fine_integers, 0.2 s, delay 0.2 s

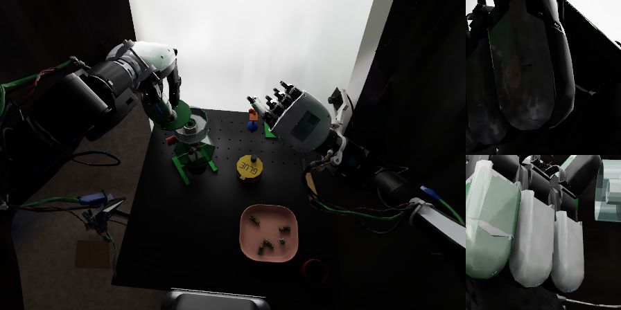R 547 -51 237, 34 78 -53, -1 -56 -83, 31, tips 38 100 70, 40 44 75, 24 75 5, 40 72 -8, 55 71 -20. L 497 115 277, 1 -52 -86, 100 -1 2, 14, tips 19 -92 79, 18 -50 80, 14 -73 18, 31 -74 7, 48 -74 -3. Camera 138 -16 740, 51 3 -86, 7 -100 1
54660,-5079,23710,-21404,2055,-3715,3063,3823,10010,7032,3956,4415,7518,2409,7470,540,3994,7221,-776,5521,7051,-1958,49711,11485,27707,19275,18867,-5136,1439,1927,-9150,7861,1767,-5026,8038,1428,-7322,1775,3084,-7354,729,4778,-7366,-291

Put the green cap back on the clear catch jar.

54658,-5097,23721,-21406,2053,-3717,3586,3821,10001,7032,3956,4453,7506,2408,7470,539,3994,7221,-776,5521,7051,-1958,50358,9577,27068,19698,18673,-5231,0,1925,-9161,7865,1767,-5024,8039,1428,-7322,1775,3084,-7354,729,4777,-7366,-293
